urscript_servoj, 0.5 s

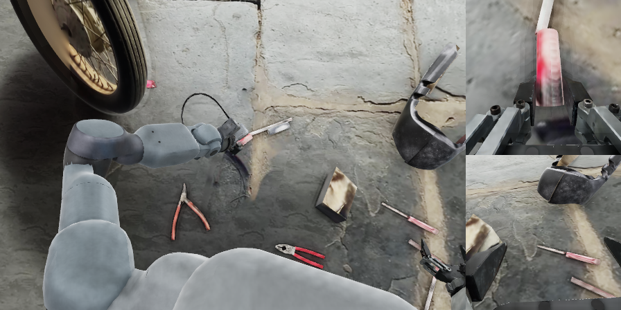R joints -118 55 62 106 37 -9 -24, 313 -464 274, 81 13 -58, 15 -99 -2, 101. L joints 17 -56 70 -62 -72 16 -5, 500 154 15, 38 -27 -89, -59 -81 0, 26. Camera 102 53 1207, 28 9 -96, 31 -95 0
servoj([-2.0627, 0.9650, 1.0747, 1.8425, 0.6526, -0.1484, -0.4270]) # right
rq_move(0) # right
servoj([0.2916, -0.9819, 1.2141, -1.0813, -1.2481, 0.2861, -0.0791]) # left
rq_move(191) # left

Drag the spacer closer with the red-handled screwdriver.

servoj([0.3056, -0.9774, 1.2140, -1.1403, -1.2580, 0.3078, -0.1361]) # left
rq_move(255) # left
